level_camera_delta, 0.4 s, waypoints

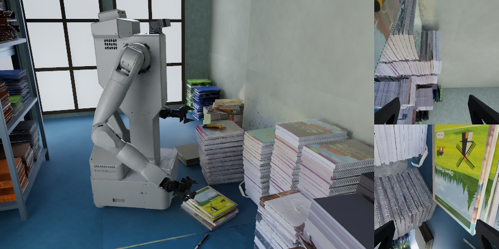R 35 947 1449, 68 51 53, -40 86 -32, 89. L 42 614 1878, 94 -3 -33, -3 -100 1, 74. Camera 1159, 0 34 94, 100 0 0

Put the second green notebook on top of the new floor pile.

done
